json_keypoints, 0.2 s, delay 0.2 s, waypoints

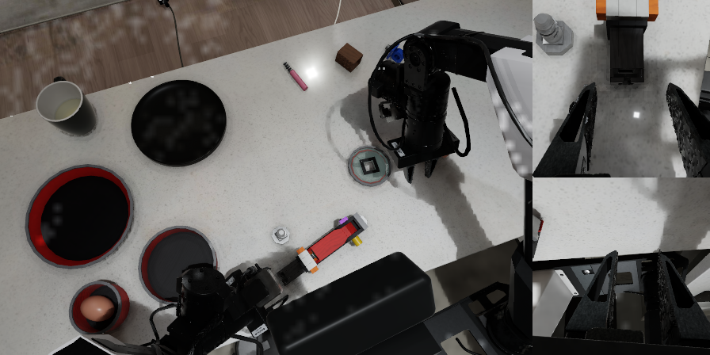R 270 -291 91, -49 -3 -87, -15 -98 12, 28. L 204 27 43, 13 -77 -63, -98 -18 3, 51. Camera 186 51 718, 29 -13 -95, -41 -91 0
{"right": {"points": [328.2, -287.6, 195.4, 273.5, -267.3, 87.9, 266.1, -314.4, 93.5]}, "left": {"points": [189.2, 119.4, 118.1, 169.6, 20.9, 43.5, 239.2, 33.9, 41.6]}}

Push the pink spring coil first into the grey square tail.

{"right": {"points": [341.0, -277.7, 200.1, 311.6, -252.0, 83.6, 306.0, -305.0, 85.5]}, "left": {"points": [204.8, 57.6, 179.7, 178.8, -25.8, 89.6, 251.2, -10.9, 85.3]}}
